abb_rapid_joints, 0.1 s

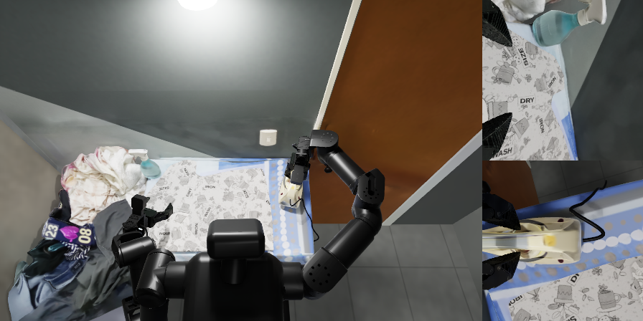R joints -93 -48 97 -76 8 -46 76, 493 -255 121, 0 0 -100, 26 97 0, 36. L joints 20 12 31 -154 -6 72 -50, 383 338 130, 80 -21 -56, -26 -97 -1, 95. Camera -139 -36 1332, 51 2 -86, 1 -100 -2
T_ROB_R: MoveAbsJ [-92.9,-47.6,97.1,-75.8,8.3,-46.2,76.2], vmax, fine, tool0;
T_ROB_R: g_MoveTo 36.4;
T_ROB_L: MoveAbsJ [20.2,11.8,31.0,-153.6,-5.8,71.6,-49.6], vmax, fine, tool0;
T_ROB_L: g_MoveTo 94.6;

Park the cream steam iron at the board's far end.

T_ROB_R: MoveAbsJ [-92.5,-47.6,97.1,-75.8,8.8,-46.1,75.6], vmax, fine, tool0;
T_ROB_R: g_MoveTo 0.0;
